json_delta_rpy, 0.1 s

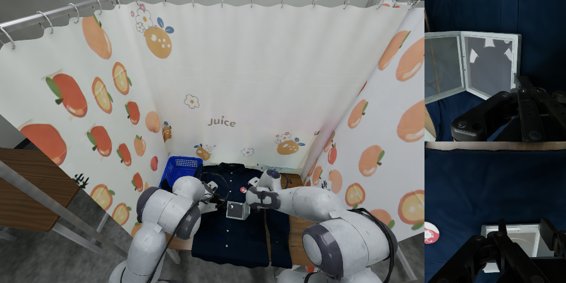R 439 -189 91, -3 12 -99, -99 10 4, 45. L 462 -14 20, -8 -65 -75, 8 75 -66, 1. Camera -50 42 1152, 70 3 -71, 4 -100 -1

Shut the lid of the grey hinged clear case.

{"right": {"position": {"x": 0.5, "y": 10.2, "z": 1.3}, "rotation": {"roll": 0.1, "pitch": 0.2, "yaw": -0.1}}, "left": {"rotation": {"roll": 0.0, "pitch": 0.3, "yaw": 0.2}, "grip": 0.00}}
